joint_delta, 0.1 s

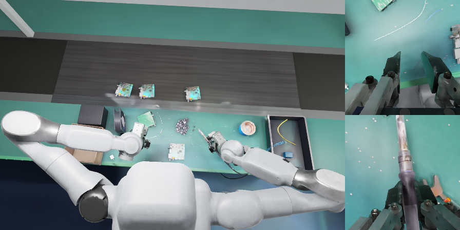R joints 37 10 -106 133 85 -38 27, 306 -230 63, 29 16 -94, 64 -76 7, 16. L joints 128 42 -85 -144 -153 5 -66, 273 131 170, 25 -5 -97, -20 -98 0, 27. Camera 62 -25 1263, 32 2 -95, 6 -100 0

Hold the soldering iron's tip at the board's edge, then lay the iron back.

R657521352492378464350484 L500500500500500500500501
